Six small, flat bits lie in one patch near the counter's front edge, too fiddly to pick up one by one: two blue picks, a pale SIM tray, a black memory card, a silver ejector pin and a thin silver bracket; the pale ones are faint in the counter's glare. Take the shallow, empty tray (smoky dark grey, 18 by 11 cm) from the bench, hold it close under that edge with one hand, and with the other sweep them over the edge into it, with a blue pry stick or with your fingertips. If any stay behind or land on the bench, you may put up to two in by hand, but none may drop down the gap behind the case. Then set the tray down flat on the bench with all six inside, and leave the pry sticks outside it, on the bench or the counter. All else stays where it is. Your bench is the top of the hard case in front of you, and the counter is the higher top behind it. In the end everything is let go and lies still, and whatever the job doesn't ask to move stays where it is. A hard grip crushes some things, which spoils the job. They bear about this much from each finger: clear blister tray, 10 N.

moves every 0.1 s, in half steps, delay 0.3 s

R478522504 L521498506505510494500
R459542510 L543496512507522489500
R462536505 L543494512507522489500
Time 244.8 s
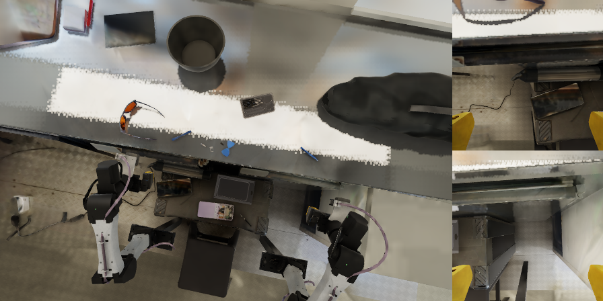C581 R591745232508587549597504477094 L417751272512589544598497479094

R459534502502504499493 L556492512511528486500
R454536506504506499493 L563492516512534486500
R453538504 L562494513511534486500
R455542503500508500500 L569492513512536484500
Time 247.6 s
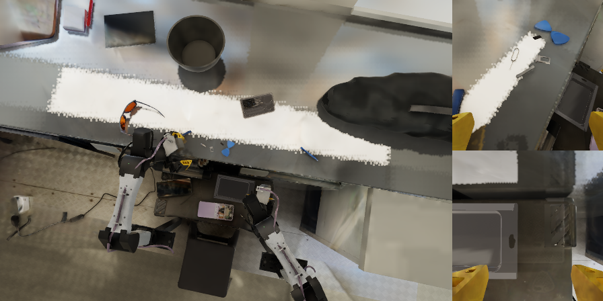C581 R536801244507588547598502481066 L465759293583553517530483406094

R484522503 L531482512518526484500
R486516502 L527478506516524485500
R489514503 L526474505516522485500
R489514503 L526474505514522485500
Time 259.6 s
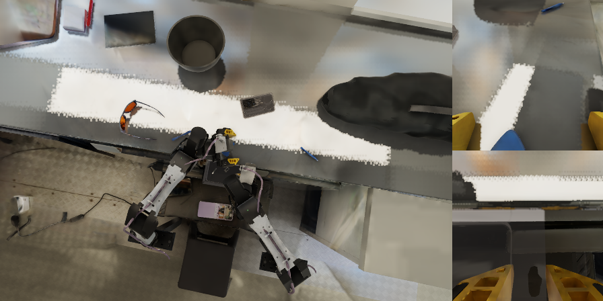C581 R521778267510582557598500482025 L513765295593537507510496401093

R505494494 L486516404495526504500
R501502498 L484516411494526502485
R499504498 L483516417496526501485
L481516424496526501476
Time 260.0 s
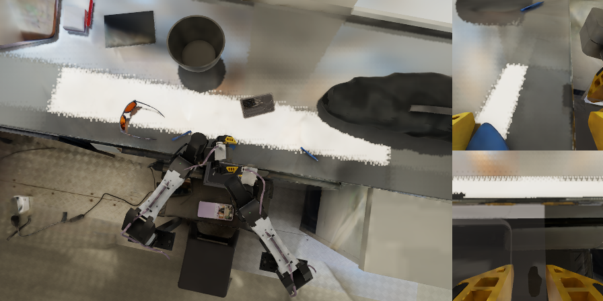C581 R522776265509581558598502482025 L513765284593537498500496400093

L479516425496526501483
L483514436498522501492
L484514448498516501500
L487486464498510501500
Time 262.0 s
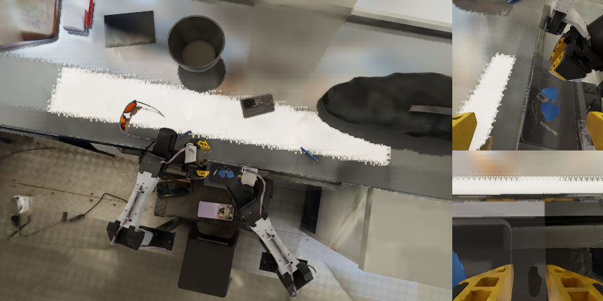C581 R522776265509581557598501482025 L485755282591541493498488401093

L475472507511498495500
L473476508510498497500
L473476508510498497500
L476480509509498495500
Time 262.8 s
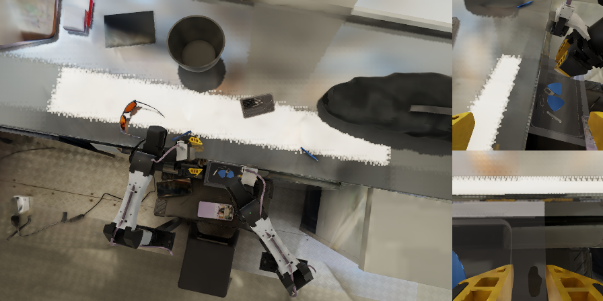C581 R522776265509581557598501482025 L479751285591541497501492400093

L490490501
L490490501
L490490501
L493492498
L497492497
L498494494
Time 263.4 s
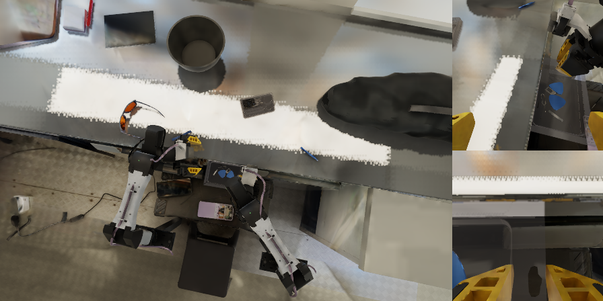C581 R522776265509581557598501482025 L478751285592540498502492400093

L498496494
L499498496
hold
L500506500
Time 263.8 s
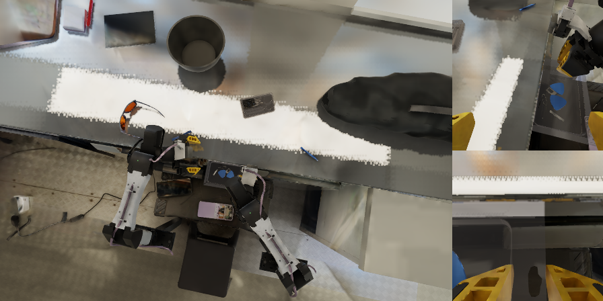C581 R522776265509581557598501482025 L478750285592539499501494400093

L500506500
L500506500
L498504501
hold
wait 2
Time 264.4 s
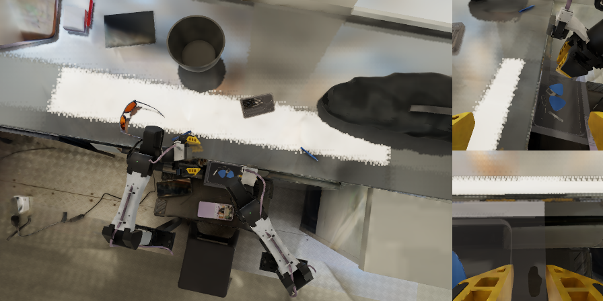C581 R522776265509581557598501482025 L478749285592539499501494400093

hold
R497502476
R494502452
R496506432
R494500425505502503500
R507524441507506502500
R516548464507508502500
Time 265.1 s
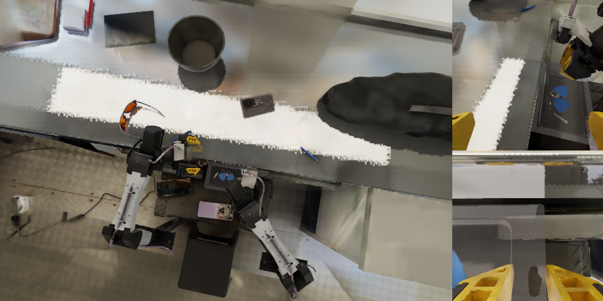C581 R522779259510583555599500483025 L478750285592539499501494400093

R524560476504508499500
R528566481501506498500
R530564489
R533566492
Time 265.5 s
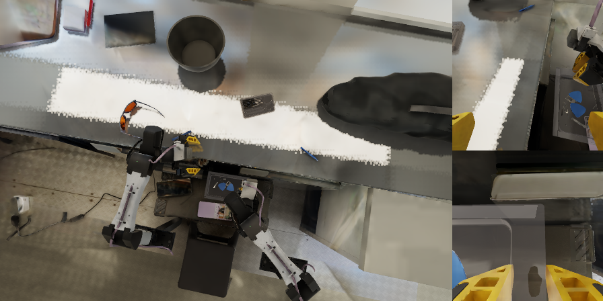C581 R523787251509582556598502482025 L478750285592539499501494400093

R527542494
R525544494
R521552500
R528574496
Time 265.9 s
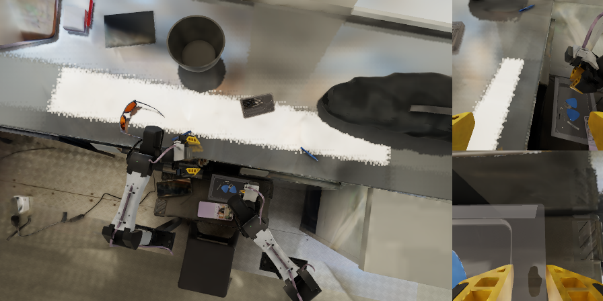C581 R527799249510582556598502480025 L478750285592539499501494400093

R525586493496500495500
R516596491494498493500
R512576490491498492500
R510556491492498494500
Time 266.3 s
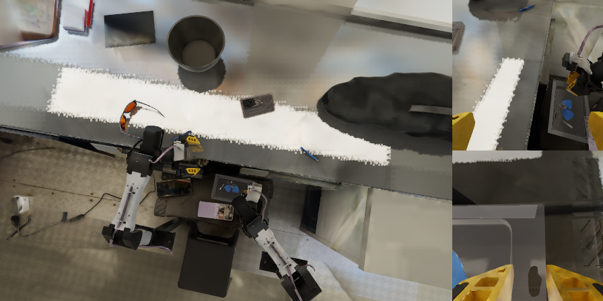C581 R529808250508579560598506479025 L478750285592539499501494400093

R505540496494498495500
R504534499
R507534494494498495500
R507526494
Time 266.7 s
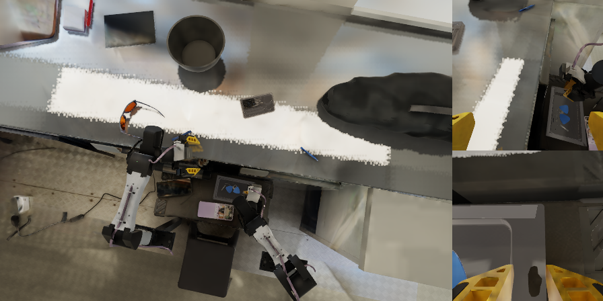C581 R530817249509580559598504480025 L478750285592539499501494400093

R505522496
R505518496495498497534
R505516496495498497534
R505514496495500497517
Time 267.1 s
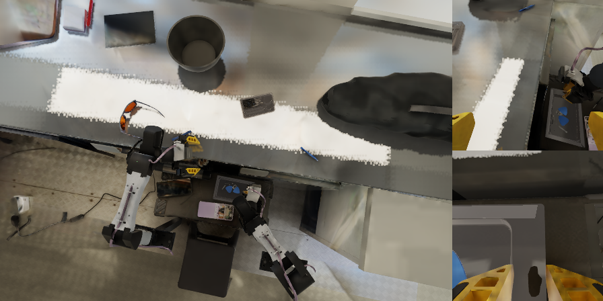C581 R530820249509580559598504480025 L478750285592539499501494400093

R505514496
R505514496
R503510497
R499498502
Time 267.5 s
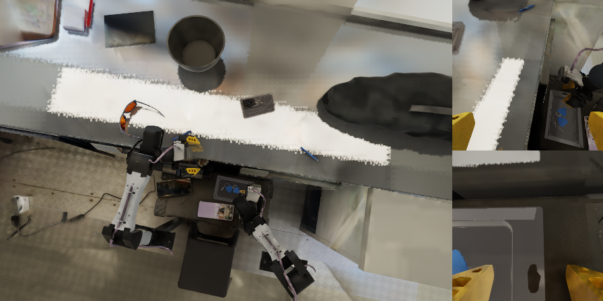C581 R530821249509580559598503480058 L478750285592539499501494400093

R496486507
R497470509
R493456512
R490428509
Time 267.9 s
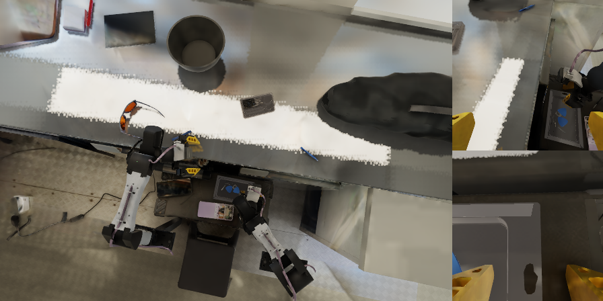C581 R531822248511582557598502479058 L478750285592539499501494400093

R486402508510498505500
R478370511515498508500
R475354507516500510500
R476388511516500510500
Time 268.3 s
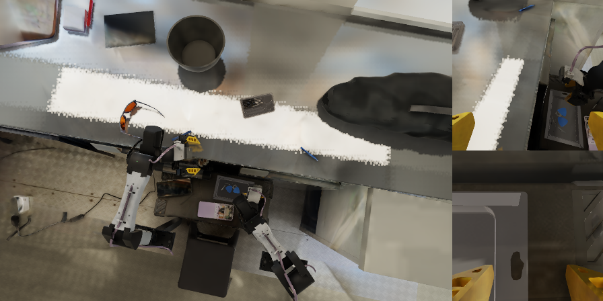C581 R533818245514584552598496480058 L478750285592539499501494400093

R475426516517500509500
R483460513512502507500
R486468508510502505500
R488468510510502505500
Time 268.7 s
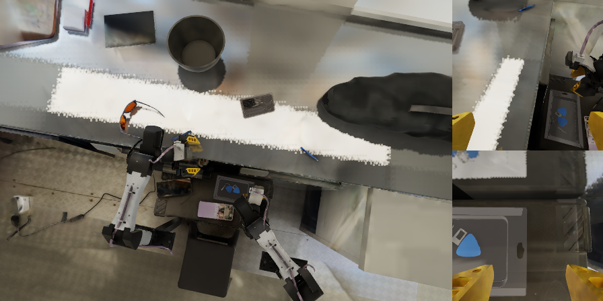C581 R532804245512583554598499481058 L478750285592539499501494400093

R488468510510502505500
R488470510510502505500
R493474511507504504500
R498486507
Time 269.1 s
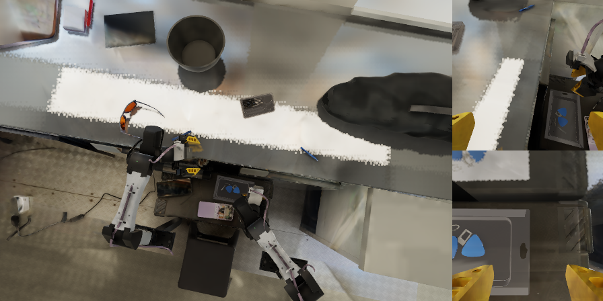C581 R531803245511583555598500481058 L478750285592539499501494400093

R501494504
hold
hold
hold
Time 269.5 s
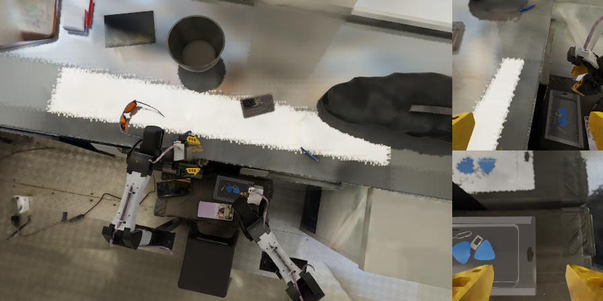C581 R530800246510581557598502479058 L478750285592539499501494400093

hold
hold
hold
hold
